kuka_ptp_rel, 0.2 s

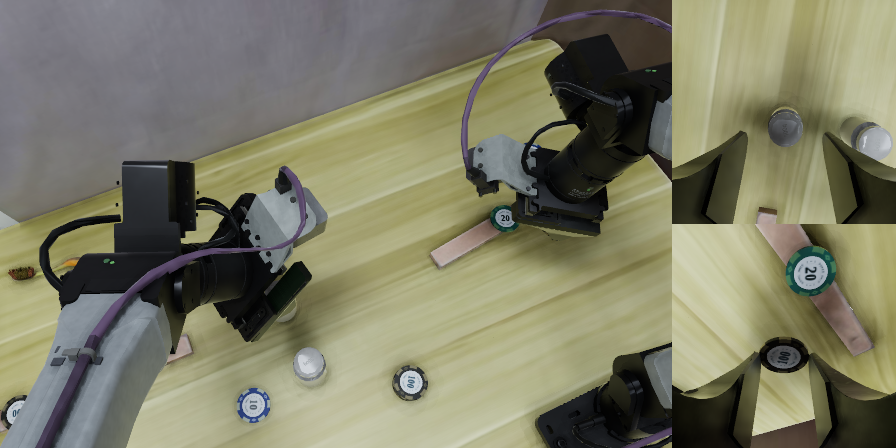R joints -8 82 52 -55 -9 -68, 229 -298 68, 11 14 -98, 86 -50 2, 39. L joints -23 89 58 -32 36 48, 283 57 99, 11 -68 -72, -98 -17 1, 62. Camera 56 80 702, 40 -18 -90, -41 -91 0

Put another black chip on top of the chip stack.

R: PTP_REL {A1 7.42, A2 -2.80, A3 -1.72, A4 0.00, A5 0.77, A6 7.57}
R: GRIP(25.8)
L: PTP_REL {A1 2.17, A2 -0.46, A3 1.60, A4 -4.67, A5 -1.81, A6 1.77}
L: GRIP(61.7)
